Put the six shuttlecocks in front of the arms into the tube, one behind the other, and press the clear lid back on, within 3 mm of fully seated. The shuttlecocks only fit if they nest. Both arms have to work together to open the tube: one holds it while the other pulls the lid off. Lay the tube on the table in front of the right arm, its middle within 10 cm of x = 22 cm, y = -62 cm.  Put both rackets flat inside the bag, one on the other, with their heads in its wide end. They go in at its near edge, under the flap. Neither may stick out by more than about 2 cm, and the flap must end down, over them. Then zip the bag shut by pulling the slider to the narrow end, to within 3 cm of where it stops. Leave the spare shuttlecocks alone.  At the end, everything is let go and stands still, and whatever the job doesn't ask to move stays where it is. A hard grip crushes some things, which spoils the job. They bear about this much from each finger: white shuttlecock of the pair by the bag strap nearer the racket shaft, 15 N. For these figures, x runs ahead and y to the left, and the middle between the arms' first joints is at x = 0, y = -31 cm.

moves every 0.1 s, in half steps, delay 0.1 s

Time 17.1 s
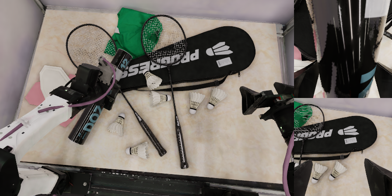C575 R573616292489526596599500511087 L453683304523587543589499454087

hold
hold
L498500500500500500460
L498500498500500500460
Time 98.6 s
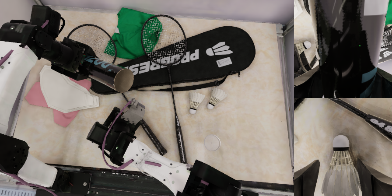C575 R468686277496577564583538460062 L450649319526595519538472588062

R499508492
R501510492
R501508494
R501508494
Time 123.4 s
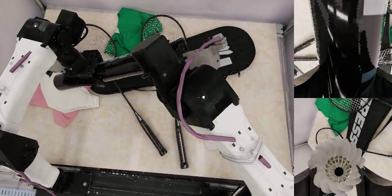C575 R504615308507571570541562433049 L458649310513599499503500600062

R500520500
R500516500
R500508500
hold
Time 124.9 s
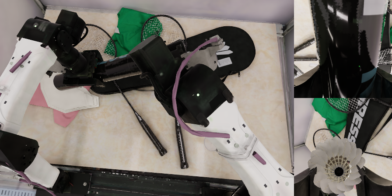C575 R504618309508572569541560432051 L458649310513599499503500600062

R502498500500500500523
hold
hold
hold
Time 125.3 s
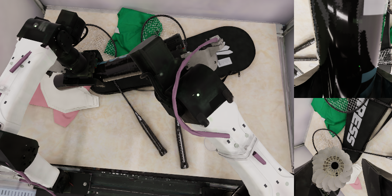C575 R504618308508572568541560431078 L458649310513599499503500600062

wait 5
R530494499498498500500
R558490496494496499500
R576488494492494499500
R585508487484486498500
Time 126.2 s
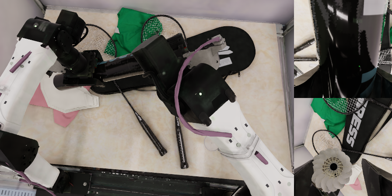C575 R507618309509573568541559431078 L458649310513599499503500600062

R578530480478478498500
R566556477472472499500
R556566480470470501500
R551568483472468503500
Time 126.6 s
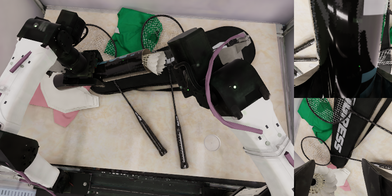C575 R521623308509580559545550426078 L458649310513599500503500600062

R549564483474466503500
R548558481476466504500
R549552483476466504500
R549554483477466506500
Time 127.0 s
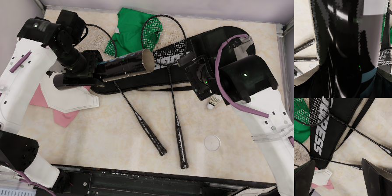C575 R531635306506588546553536424078 L458649310513599500503500600062

R551556483476466504500
R550566481474468505500
R550570481472468503500
R551578483470468503500
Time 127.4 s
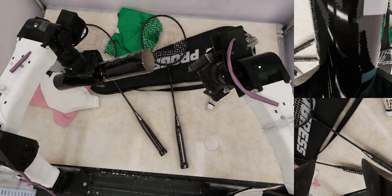C575 R541642304502593536561528426078 L458649310513599500503500600062

R553588483468468501500
R554594478464468502500
R556592474464468502500
R557588472464468504500
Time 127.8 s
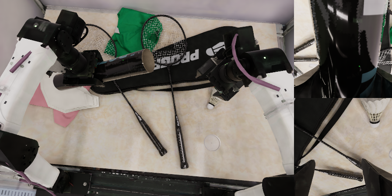C575 R551653304500597524569517430078 L458649310513599500503500600062

R555582470466470503500
R539562470472476505500
R529554471474478505500
R523544474477480506500
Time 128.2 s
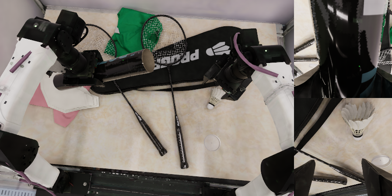C575 R560663303501599512576507435078 L458649310513599500503500600062

R524542476479482506500
R524538477481486506500
R518528482484488506500
R513522485487490507500
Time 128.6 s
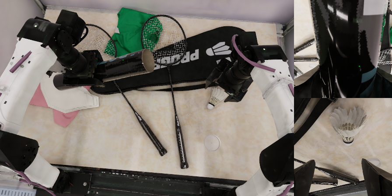C575 R563669302501600504580502440078 L458649310513599500503500600062

R511520487487490507500
R513520487486492505500
R513520485488494505500
R513518485488494505500
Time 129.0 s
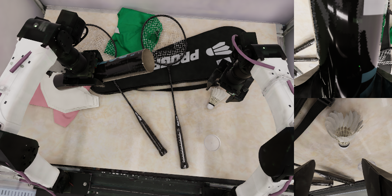C575 R565671302501600501582500443078 L458649310513599500503500600062

R509514485491494507500
R507514485491496507500
R503510486491498507500
R501508486493498507500
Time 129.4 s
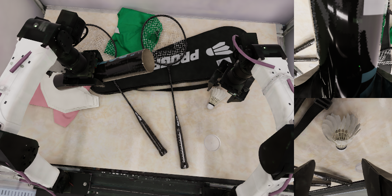C575 R567672301501600499583499444078 L458649310513599500503500600062

R499508488493498507500
R499508488493498507500
R499508488493498507500
R497504490494500505500
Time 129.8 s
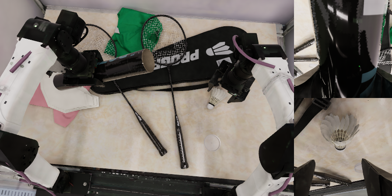C575 R567673301500600498583499445078 L458649310513599500503500600062

R497500494
R496498496
hold
hold
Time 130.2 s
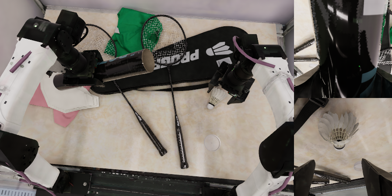C575 R567673300498600496583499445078 L458649310513599500503500600062

hold
R500526502500500500484
R500546502500502500484
R500562502500502500488
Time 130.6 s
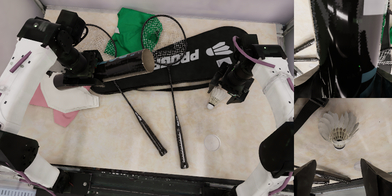C575 R567674300498600496583499445068 L458649310513599500503500600062

R500568502
R501560508
R501548512
R501540512506502499500
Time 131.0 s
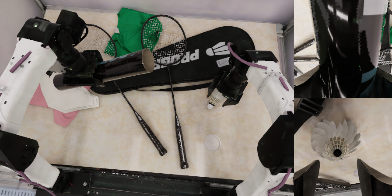C575 R567682299498600493583498445062 L458649310513599500503500600062

R501536510
R501534506
R500532504
R500532502
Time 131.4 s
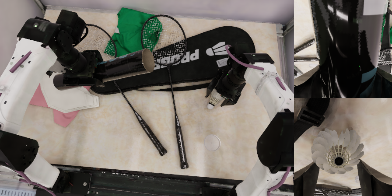C575 R567685300498600495583499445062 L458649310513599500503500600062

R500530502
R500524502
R500518502
R500514502
